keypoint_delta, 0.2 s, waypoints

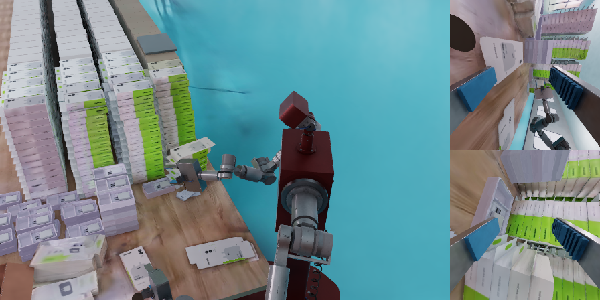R -246 1222 1593, -84 31 44, -28 -95 14, 74. L -259 1239 1031, -45 28 85, -13 -96 25, 73. Base. Head 0 54. Camera 1339, 0 56 83, 100 0 0

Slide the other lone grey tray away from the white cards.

R500500500501504500499495501 L500500500499496501500504499 B505504497 E500500
